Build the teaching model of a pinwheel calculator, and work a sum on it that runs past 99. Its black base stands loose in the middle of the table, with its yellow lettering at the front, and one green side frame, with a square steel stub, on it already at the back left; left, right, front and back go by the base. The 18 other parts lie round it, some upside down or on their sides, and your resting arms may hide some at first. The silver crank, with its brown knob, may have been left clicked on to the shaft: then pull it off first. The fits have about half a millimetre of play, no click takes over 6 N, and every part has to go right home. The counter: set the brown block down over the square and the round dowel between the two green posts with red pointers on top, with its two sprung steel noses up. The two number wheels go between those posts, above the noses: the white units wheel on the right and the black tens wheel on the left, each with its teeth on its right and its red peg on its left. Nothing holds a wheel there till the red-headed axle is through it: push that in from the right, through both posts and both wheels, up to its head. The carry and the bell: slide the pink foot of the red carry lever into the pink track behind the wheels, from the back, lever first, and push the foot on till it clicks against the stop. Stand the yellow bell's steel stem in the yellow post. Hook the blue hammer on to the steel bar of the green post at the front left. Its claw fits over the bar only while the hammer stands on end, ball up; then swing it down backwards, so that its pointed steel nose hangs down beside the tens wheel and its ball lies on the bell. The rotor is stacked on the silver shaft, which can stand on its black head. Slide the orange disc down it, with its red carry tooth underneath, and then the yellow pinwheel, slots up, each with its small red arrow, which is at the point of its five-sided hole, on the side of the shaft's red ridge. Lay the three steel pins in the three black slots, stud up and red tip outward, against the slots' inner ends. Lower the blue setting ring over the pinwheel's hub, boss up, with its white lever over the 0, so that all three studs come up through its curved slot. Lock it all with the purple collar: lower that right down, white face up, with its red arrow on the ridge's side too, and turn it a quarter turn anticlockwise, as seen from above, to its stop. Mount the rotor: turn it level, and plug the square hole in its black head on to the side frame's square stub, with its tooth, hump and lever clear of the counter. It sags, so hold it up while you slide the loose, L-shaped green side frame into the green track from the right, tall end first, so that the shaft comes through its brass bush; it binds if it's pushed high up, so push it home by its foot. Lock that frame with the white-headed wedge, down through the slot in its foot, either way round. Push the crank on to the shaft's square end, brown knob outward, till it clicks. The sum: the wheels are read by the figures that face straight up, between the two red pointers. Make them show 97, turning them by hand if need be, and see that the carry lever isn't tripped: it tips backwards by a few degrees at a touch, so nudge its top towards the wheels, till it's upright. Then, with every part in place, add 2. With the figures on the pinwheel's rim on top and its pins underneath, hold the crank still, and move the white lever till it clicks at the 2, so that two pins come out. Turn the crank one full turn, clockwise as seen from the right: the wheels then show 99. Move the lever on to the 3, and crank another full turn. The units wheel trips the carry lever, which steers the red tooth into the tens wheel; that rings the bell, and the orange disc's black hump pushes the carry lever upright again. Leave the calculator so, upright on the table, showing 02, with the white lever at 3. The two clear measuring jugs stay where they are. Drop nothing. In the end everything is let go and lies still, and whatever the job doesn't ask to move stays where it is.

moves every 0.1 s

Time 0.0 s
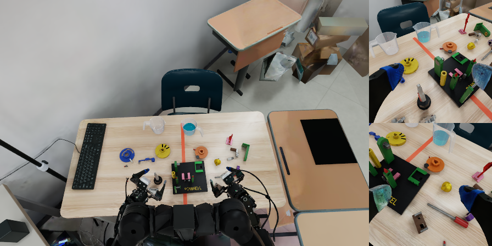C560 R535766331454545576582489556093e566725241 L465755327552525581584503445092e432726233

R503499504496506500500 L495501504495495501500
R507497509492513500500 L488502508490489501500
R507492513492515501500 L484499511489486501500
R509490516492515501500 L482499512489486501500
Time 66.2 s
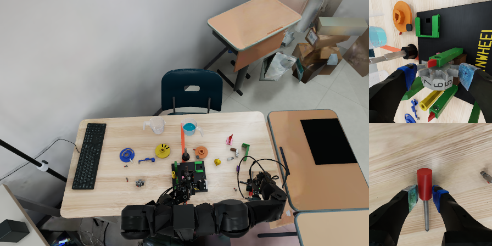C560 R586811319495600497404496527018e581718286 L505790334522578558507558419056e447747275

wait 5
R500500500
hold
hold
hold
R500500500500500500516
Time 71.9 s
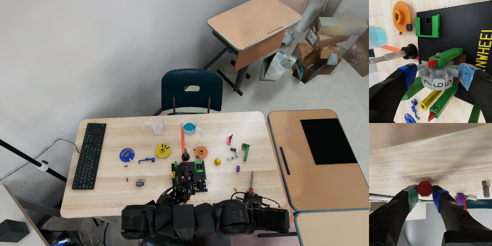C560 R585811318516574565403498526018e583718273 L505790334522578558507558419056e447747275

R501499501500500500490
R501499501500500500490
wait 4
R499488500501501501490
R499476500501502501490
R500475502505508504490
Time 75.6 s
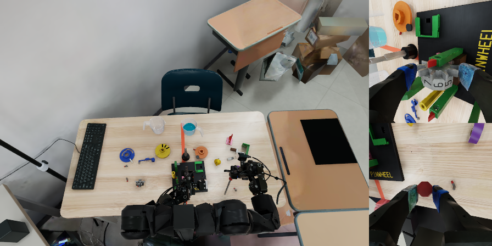C560 R554783334465593515593536493018e573731272 L505790334522578558507558419056e447747275

R487506503495523526490e493507497
R487508502494523525490e490509496
R488508502493523524490
R486508502493523524490
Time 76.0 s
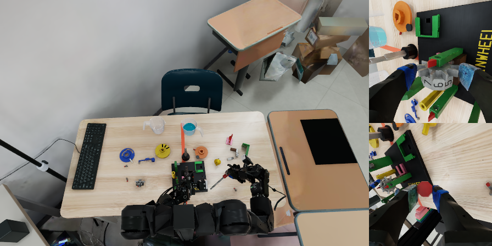C560 R548784337443579523572562467018e569735271 L505790334522578558507558419056e447747275

R487509501493522523490
R489509500494518520490e474516498
R491508499494515517490e473515501
R490505500494514516490
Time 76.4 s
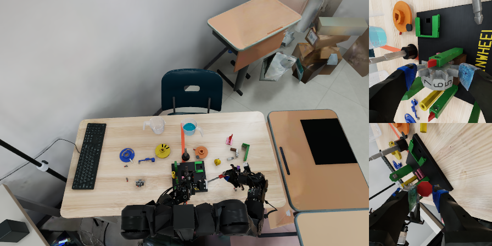C560 R544788337430563534540573445018e560741270 L505790334522578558507558419056e447747275

R492503502495513516490
R493503502495512516490
R493504500494511516490e481507507
R487502499496508513490e477508505
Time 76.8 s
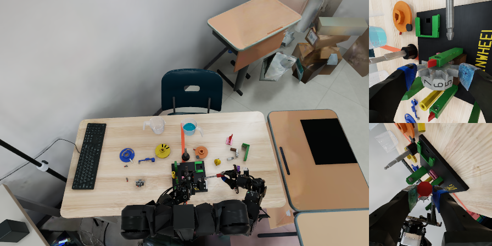C560 R542789338425549544511575435018e554744272 L505790334522578558507558419056e447747275

R481501500498507511490
R487500499499503506490
R496500499
hold
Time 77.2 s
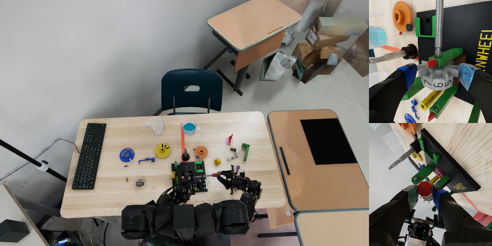C560 R537790338423544546503575433018e549745272 L505790334522578558507558419056e447747275

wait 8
R501500499500501499490
R503500499501501497490
R504501499501502496490
R504501499501502496490
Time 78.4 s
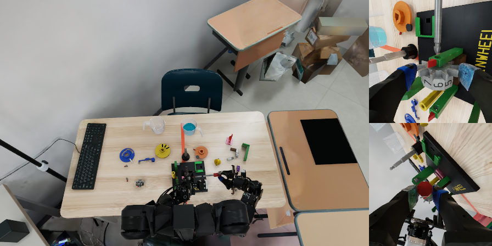C560 R538789338425546548505576435018e549745271 L505790334522578558507558419056e447747275

R502501499e493502500
Re493502502
hold
R499499502
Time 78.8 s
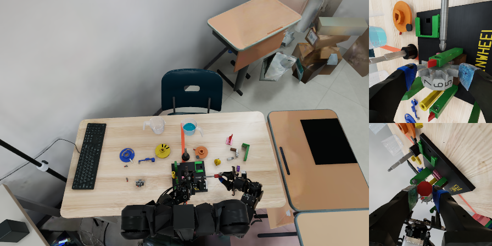C560 R539790337426547548505575434018e548745270 L505790334522578558507558419056e447747275

hold
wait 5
R499500501
R499500502
R498499502
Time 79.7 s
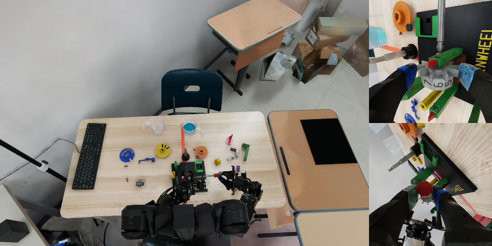C560 R539790338426547549505575435018e547746271 L505790334522578558507558419056e447747275

R498500501
R497501500
R497501499
R497501499
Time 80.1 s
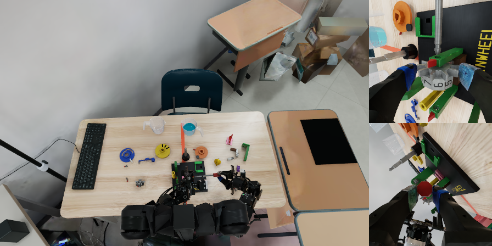C560 R538789338426547549505576435018e547746271 L505790334522578558507558419056e447747275

R497501499
R497502499
R497502498
R496501498
